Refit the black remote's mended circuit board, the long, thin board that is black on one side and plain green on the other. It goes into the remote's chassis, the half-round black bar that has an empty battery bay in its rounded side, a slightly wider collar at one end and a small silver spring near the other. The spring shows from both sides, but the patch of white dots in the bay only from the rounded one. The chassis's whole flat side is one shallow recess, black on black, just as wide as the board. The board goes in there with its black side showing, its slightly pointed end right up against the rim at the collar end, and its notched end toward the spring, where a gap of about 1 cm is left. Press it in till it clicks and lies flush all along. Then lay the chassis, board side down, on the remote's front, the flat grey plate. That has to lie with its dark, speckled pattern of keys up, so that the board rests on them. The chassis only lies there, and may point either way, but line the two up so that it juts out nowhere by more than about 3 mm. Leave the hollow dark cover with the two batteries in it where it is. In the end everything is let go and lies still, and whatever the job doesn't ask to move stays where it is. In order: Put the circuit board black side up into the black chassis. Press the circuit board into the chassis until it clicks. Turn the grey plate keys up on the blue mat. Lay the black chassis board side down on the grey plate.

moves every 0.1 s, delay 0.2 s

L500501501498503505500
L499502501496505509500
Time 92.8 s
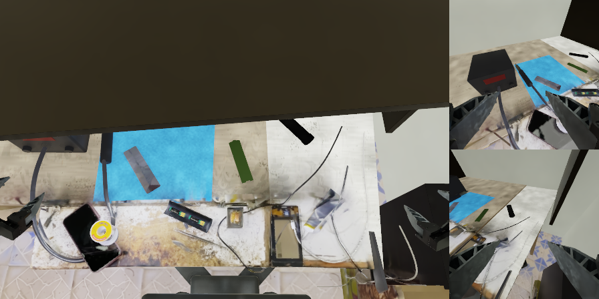C568 R601666290470560574593502537082e600595175 L401663295530557576592503461083e396581183

L500502503494510516500
L499503503492514523500
L503503506491516525493
L507505507491518525493
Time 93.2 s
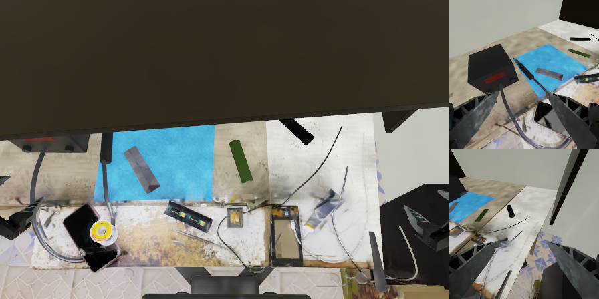C568 R601666290470560574593502537082e600595175 L399664295526568568586516451083e395579186

L515506508492520525493
L519508507492521524500
L527510508493524522495
L532512509493525520500
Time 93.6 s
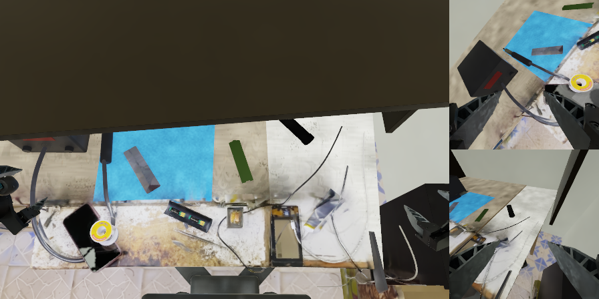C568 R601666290470560574593502537082e600595175 L401667297512584553559537428074e390577195

L539514509492526518494
L543515510492527517500
L550517511492527514495
L554518512492528511500
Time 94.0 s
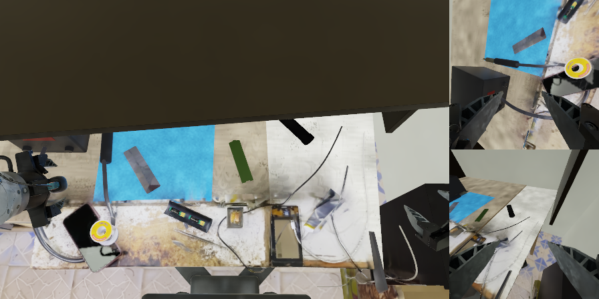C568 R601666290470560574593502537082e600595175 L413672301500592540517539410068e383580212

L558518512492528509495
L557518513492527508500
L559518513492526505500
L558518512492525504500
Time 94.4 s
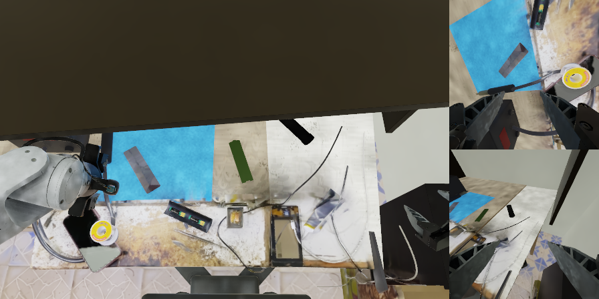C568 R601666290470560574593502537082e600595175 L433680305497596528473527407062e382593237

L557517511492523503495
L557517512492523502495
L556517512492523502495
L556517511493522502500
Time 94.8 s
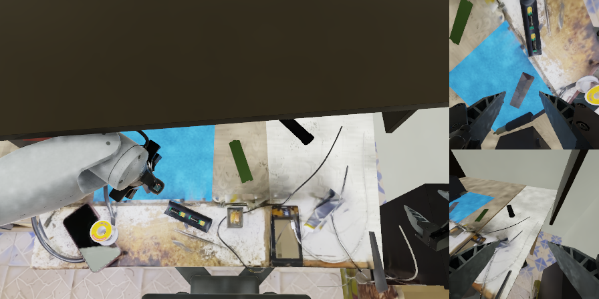C568 R601666290470560574593502537082e600595175 L456687309499599517441513421058e392606261

L556517510493521500500e547505545
L556517510492520500500e549500541
L553516513493520500500
L555516511493520499500
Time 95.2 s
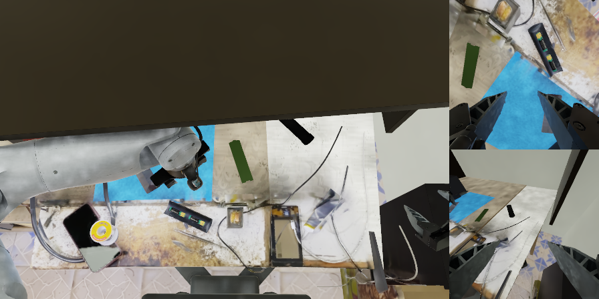C568 R601666290470560574593502537082e600595175 L479695313502600505418504442055e410611279

L551516510493516499495
L547515509494514499495e555498519
L537514510497509500500e547495514
L528512516500504501500
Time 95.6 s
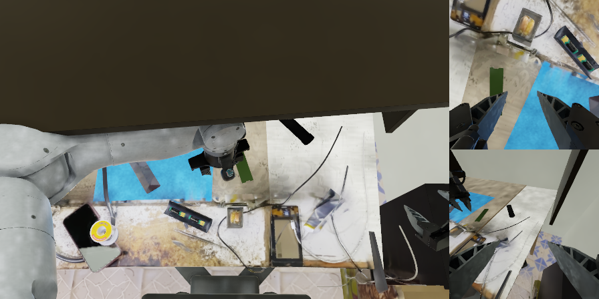C568 R601666290470560574593502537082e600595175 L500701318504600494406501466052e431614290

L521510512
L517508508
L509505503
L503503500
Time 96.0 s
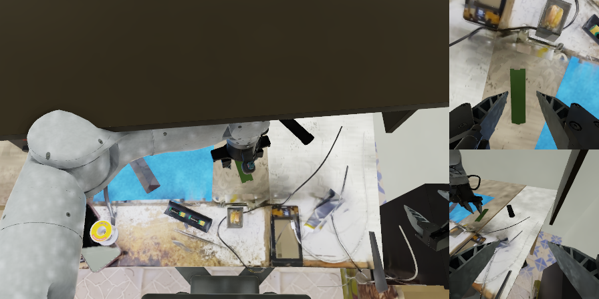C568 R601666290470560574593502537082e600595175 L511705323503600492404500471050e445614293

hold
hold
hold
hold
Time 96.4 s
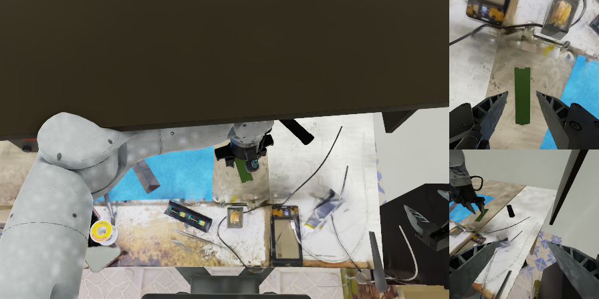C568 R601666290470560574593502537082e600595175 L512706324503600492404500471050e449614293

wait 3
L500505500498500506500
L500511501496500512500
L503509501498500508489
L502506500500500502489
L499504500500500501494e504494502
L497504500e504493502
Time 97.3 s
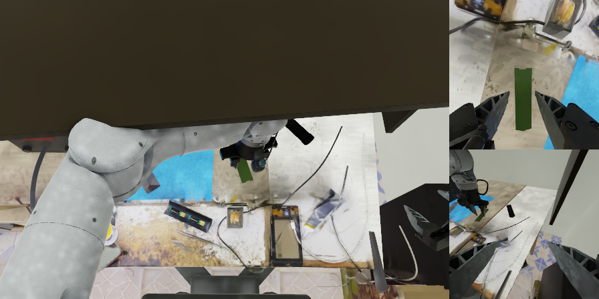C568 R601666290470560574593502537082e600595175 L513709324493599489405490472043e458615293

L496504500
L496505500
L496505500500500501490
L496505499500500501490
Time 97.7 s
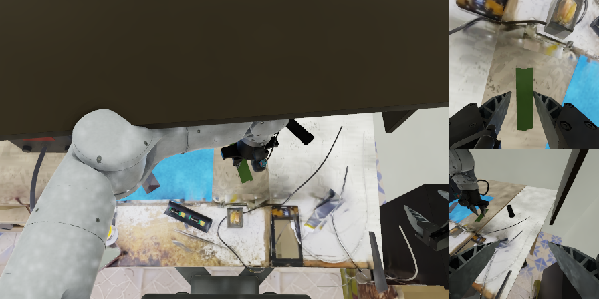C568 R601666290470560574593502537082e600595175 L514709324493599489405490472038e459614293

L494504499500500501494
L493504499
L493504499
L493504499
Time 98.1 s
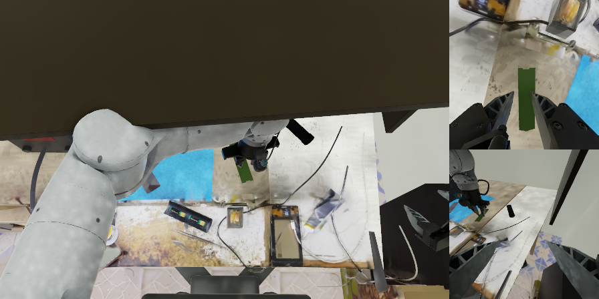C568 R601666290470560574593502537082e600595175 L514709324494599489404491472030e459614293

L493504499
L493504499
L493504499
L493504499
L493504499
L493504499
L493504499
L493504499
L493504499
L493504499
L493504499
L493504499
L493504499
L493502499
L493501499
L493501499
L495501499
L495501499500499501520
L496501500500499501520
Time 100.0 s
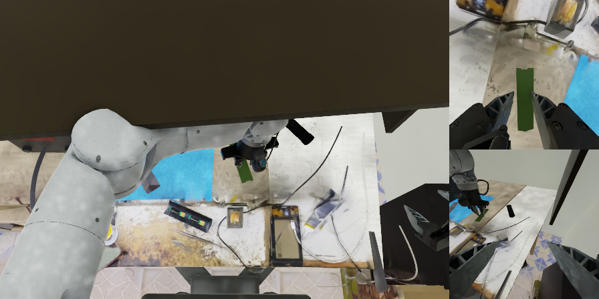C568 R601666290470560574593502537082e600595175 L514709324493599489404490472029e459613293

L498502500500500501512
L500502500
L499502500
L499503499
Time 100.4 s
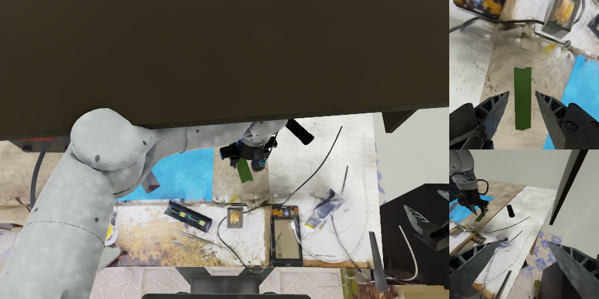C568 R601666290470560574593502537082e600595175 L513709324492599489405489472047e458613294

L499503499
L499500499
L499497499
L499494499
L499491501e498487505
L499494502e499489504
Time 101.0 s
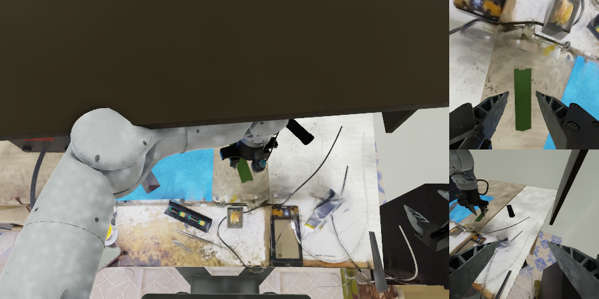C568 R601666290470560574593502537082e600595175 L513709323492599488405489472048e458613294

L498497504
hold
hold
hold
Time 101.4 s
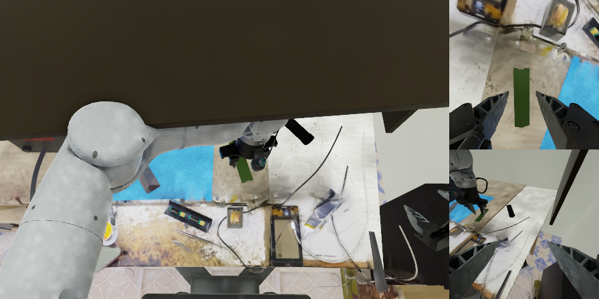C568 R601666290470560574593502537082e600595175 L513707324492599488405489472048e458610295

hold
L500504501501500500500
L499510501
L499510499501500500490
L499507499500500500490
L498505499500500500495
L497506498
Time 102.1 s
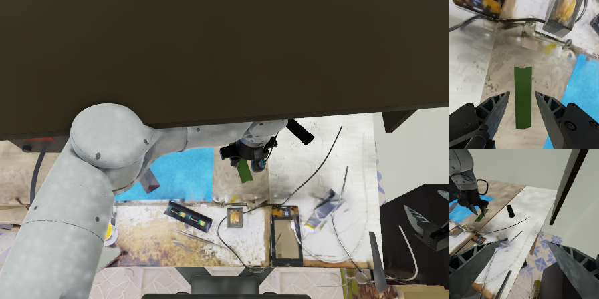C568 R601666290470560574593502537082e600595175 L513709324492599490405490472042e459611294

L497506498e502497501
L497506498e503497501
L496506498500500501490
L496506498500499501490
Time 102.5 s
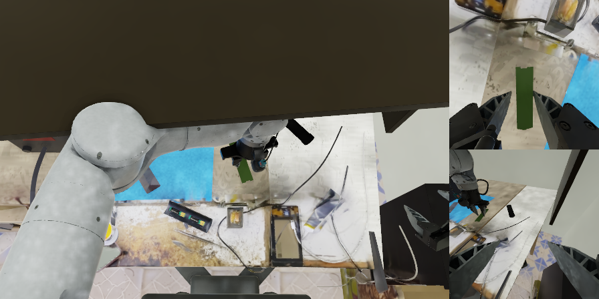C568 R601666290470560574593502537082e600595175 L513709324493599490404490472038e459610294

L494505498499500502494
L494504497
L494505497
L494505497
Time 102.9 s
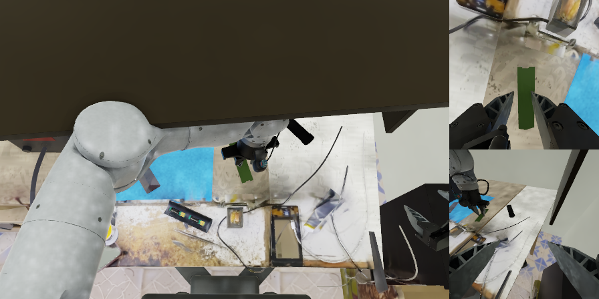C568 R601666290470560574593502537082e600595175 L514709325493599491404491472029e460610295

L494505497
L494505497
L494505497
L494505497
L494505497
L494505497
L494505497
L494505497
L494505497
L494504497
L494505497
L494505497
L494505497
L494503497
L494501497
L494502497
L496502498
L496502499500499500520
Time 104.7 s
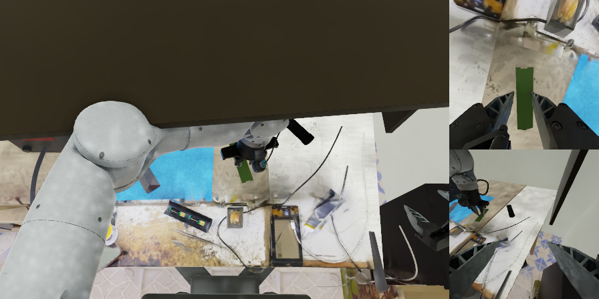C568 R601666290470560574593502537082e600595175 L513709324492599490404490472029e460610295

L496502499500499500520
L499502499500500500512
L500500500
L500500500
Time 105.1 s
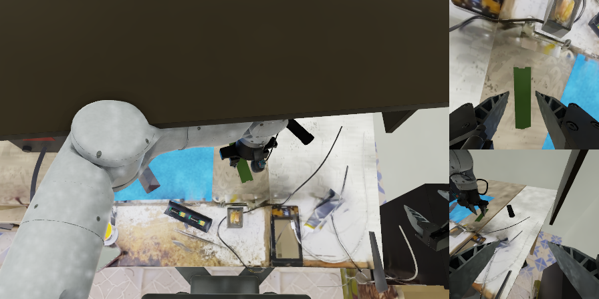C568 R601666290470560574593502537082e600595175 L513709324492599490405489472047e459610295

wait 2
Le495514496
Le491527491
L502502496e493525491
L501501498
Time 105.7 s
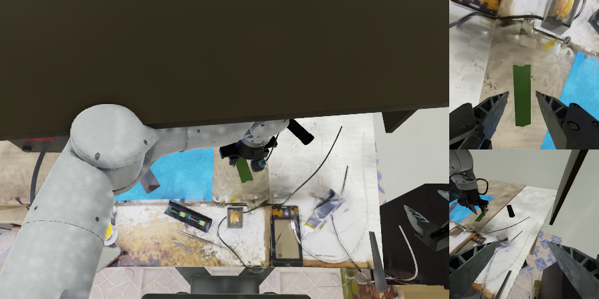C568 R601666290470560574593502537082e600595175 L512709325491599491404489473048e459612294

L496501500
L495501502
L496500501
hold
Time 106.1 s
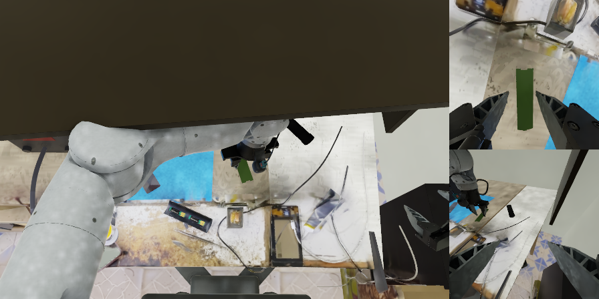C568 R601666290470560574593502537082e600595175 L513709324493599490404490472048e457616293

hold
hold
hold
hold
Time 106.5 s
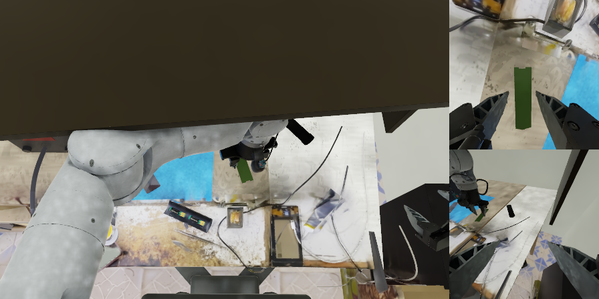C568 R601666290470560574593502537082e600595175 L513709324492599490405490472048e457617292

hold
L500500500501500496500
L500499500501500493500
L497498500501499492500
L498498500502499492500
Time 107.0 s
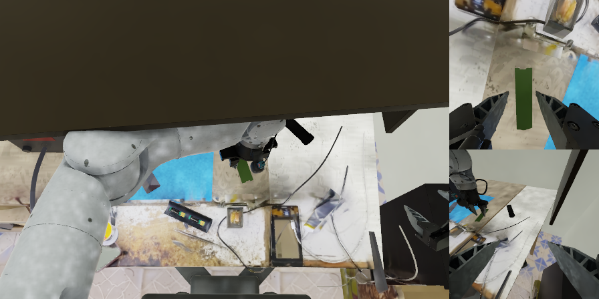C568 R601666290470560574593502537082e600595175 L513709324496599491404493472048e454618292

L498499500501500495500e487495502
Le497494502
L499499502
hold
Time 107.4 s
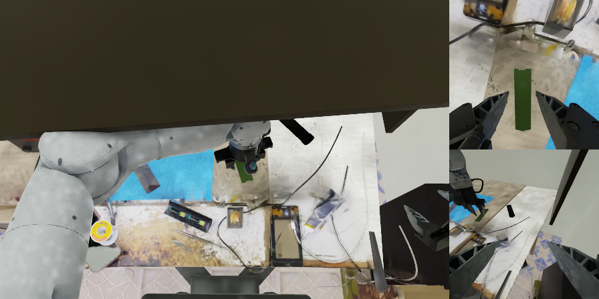C568 R601666290470560574593502537082e600595175 L513709323505600492404502472048e447617292

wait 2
L500502501500499501494
L501503501500499501494
L500504500500500500493
L500504499
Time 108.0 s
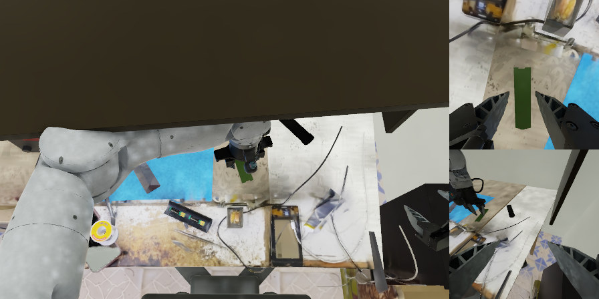C568 R601666290470560574593502537082e600595175 L513709324504600492404502472045e447617292

L499504500
L499504500
L499503500
L500502499
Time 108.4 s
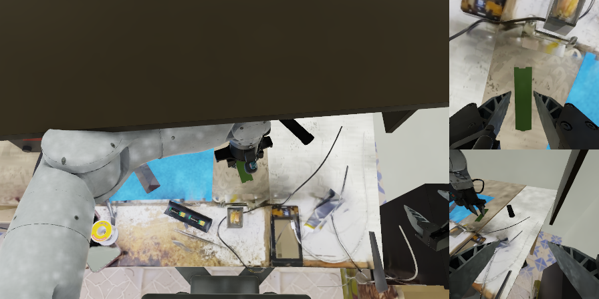C568 R601666290470560574593502537082e600595175 L513710324505600492404502472040e448617292

L500502499500499501489
L500502499500499501489e502496502
L500502499500500500494e501496502
hold
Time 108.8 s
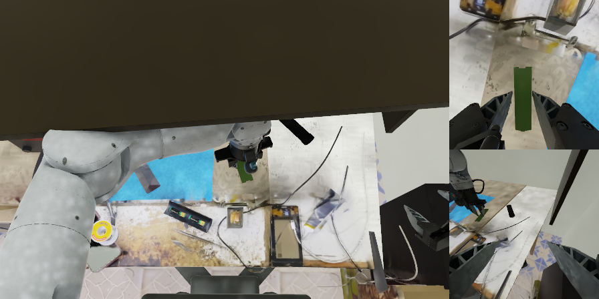C568 R601666290470560574593502537082e600595175 L513710324504600492404502471033e448617292

hold
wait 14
L497496498500498499500
L495490496499496499500
L489485491498490497500
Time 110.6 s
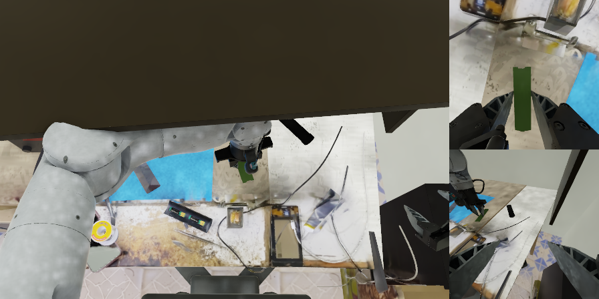C568 R601666290470560574593502537082e600595175 L513710324504600492404502471031e447616293

L486483487498485495500
L482485485497483494500
L483486484497483494500
L482486484497483494500
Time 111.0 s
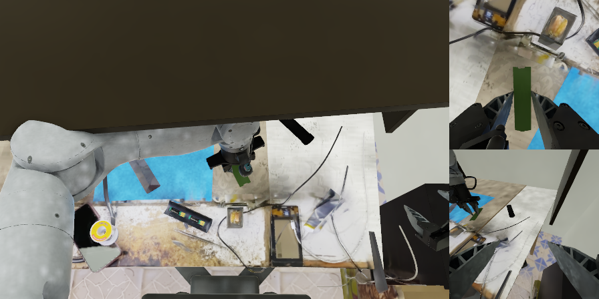C568 R601666290470560574593502537082e600595175 L508705319511599491410506456031e437615291

L483485483496484494500
L483486484496484494500
L484486485496483494500
L484486485496483495500
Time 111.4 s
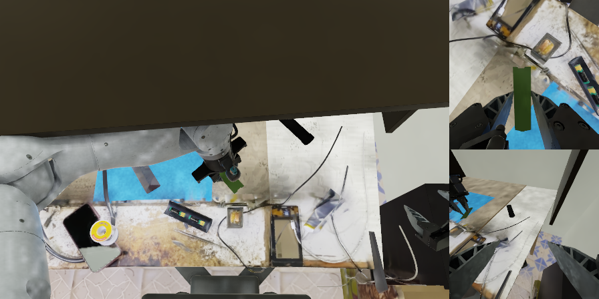C568 R601666290470560574593502537082e600595175 L501700313521597490424510436031e421615286

L484486486496484495500
L485486486496484495500
L485486487496483495500
L486486488495483495500
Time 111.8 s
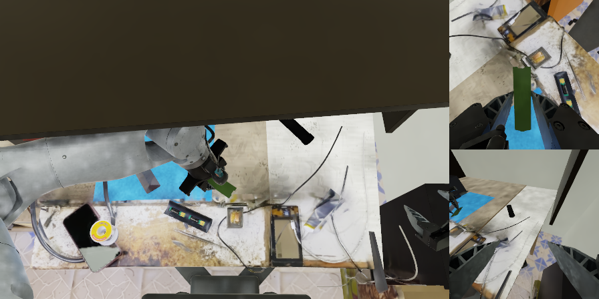C568 R601666290470560574593502537082e600595175 L495694307531595491443511419031e409614277

L486487489495484495500
L487487489495484495500
L487487489495483496500
L488487491494484496500
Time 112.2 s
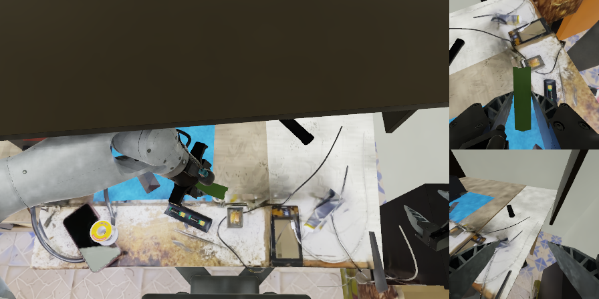C568 R601666290470560574593502537082e600595175 L490689302540591494465509407031e399613268

L489487491494484495500
L490487493494484496500
L490488492494485496500
L492487494494484495500
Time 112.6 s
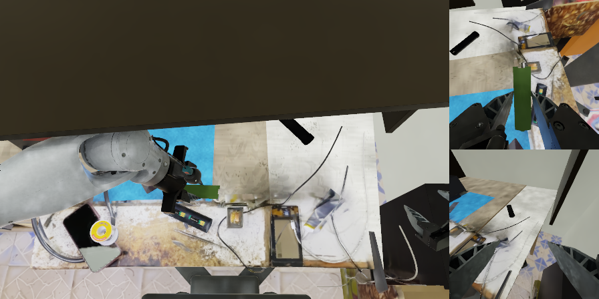C568 R601666290470560574593502537082e600595175 L485684298548588497488503401031e392611258

L491488494493484495500
L492488495492485496500
L493489496492485496500
L495488498493485495500
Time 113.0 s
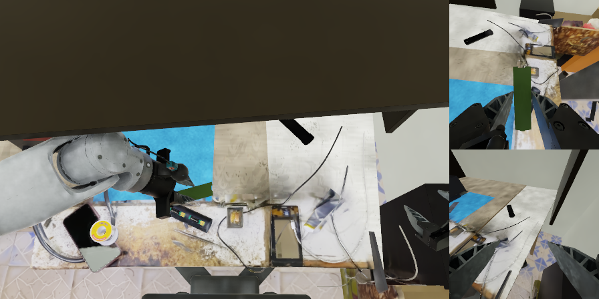C568 R601666290470560574593502537082e600595175 L482679295555584500511493401031e387608250

L495489498492485495500
L496489499491486495500
L497489500491486495500
L498489502491487495500
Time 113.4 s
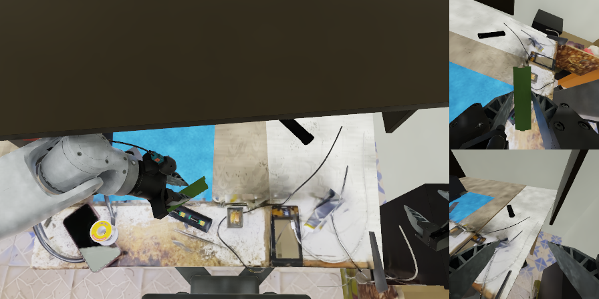C568 R601666290470560574593502537082e600595175 L481674295561579503531480407031e385604244

L499489502491487495500
R492500502498499505500 L500489504491487494500
R483499505497499510500 L501489504491487494500
R468498510494498518500 L503490507490487494500
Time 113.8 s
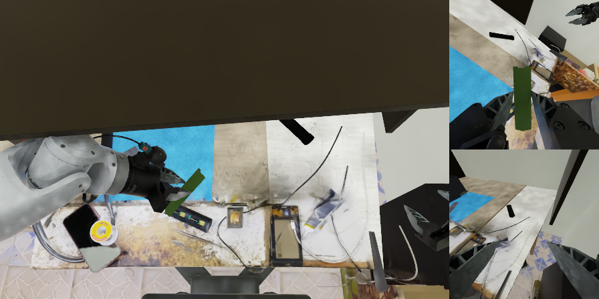C568 R601666290469560573593504537082e601596176 L481670296566575506547465419031e383602241

R456497513491496525500 L505490508490488493500
R449496517490495528492 L506490510490488493500
R446496518489495530492 L507490511490489493500
R444496518490494530492 L509490512489489492500
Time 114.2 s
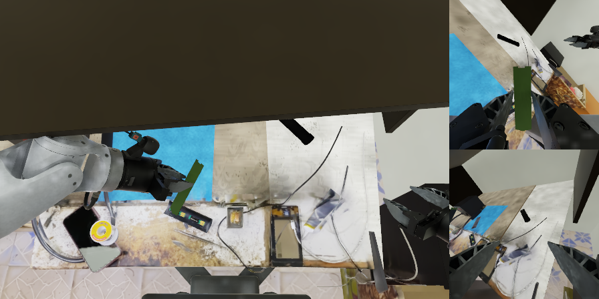C568 R586665294449555566586535537081e606598183 L482665298572569509556449435031e383601240

R445496518490494530500 L510490514489489492500
R445496517489494530494 L512490515489490492500e503504512
R445497517489494530500 L513490516489491492500e504505513
R450497514492494525494 L514491518489491492500
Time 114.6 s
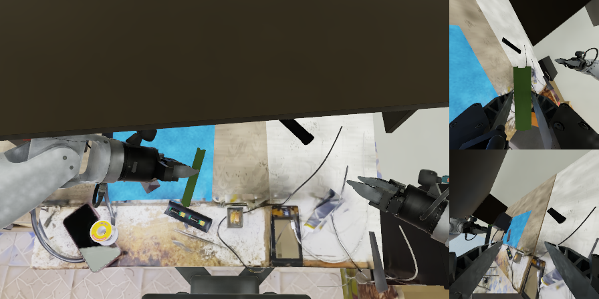C568 R564663301424535555557576532071e614601199 L486662303578562511559433455031e384603242

R468500510494495515500 L510494511494495495500
R471498512493496516500e492538510 L511494511494495495500
R476493513497498514500e487549491 L508495509495496496500
R463487520497499521500 L511494513494496495500
